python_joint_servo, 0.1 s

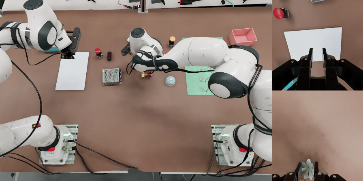R joints 46 49 6 -81 -6 129 5, 464 34 30, 0 0 -100, 75 -66 0, 24. L joints 16 -17 -30 -140 -11 124 88, 430 405 246, 0 0 -100, -100 10 0, 23. Camera -53 25 1032, 33 3 -94, 0 -100 -3
right.servo_j([0.804, 0.854, 0.099, -1.410, -0.112, 2.260, 0.085])
right.gripper.move(0.024)
left.servo_j([0.277, -0.304, -0.523, -2.448, -0.196, 2.170, 1.544])
left.gripper.move(0.023)

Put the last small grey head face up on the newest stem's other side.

right.servo_j([0.739, 0.784, 0.108, -1.340, -0.099, 2.125, 0.003])
right.gripper.move(0.000)
left.gripper.move(0.022)
